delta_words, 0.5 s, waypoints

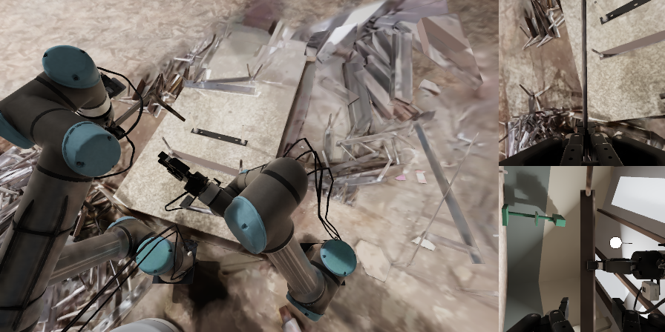R -300 609 378, -76 -46 47, 39 -89 -24, 58. L -442 517 423, -39 89 25, 76 46 -46, 7. Camera 1077, -2 87 49, 100 2 0

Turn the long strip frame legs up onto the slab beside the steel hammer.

R left 81 up 54 away 50 open 1 L right 0 tipaway 0 close 7
